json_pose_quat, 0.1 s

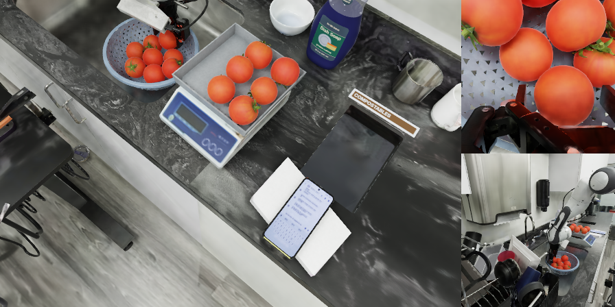R 600 -162 -86, 0 0 -100, -13 99 0, 79. Camera 135 -717 672, 35 22 -91, 63 -78 6
{"arm": {"position": [0.600, -0.162, -0.086], "rotation": [0.002, -0.068, 0.998, 0.000], "gripper": 0.079}}

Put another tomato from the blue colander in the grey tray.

{"arm": {"gripper": 0.039}}
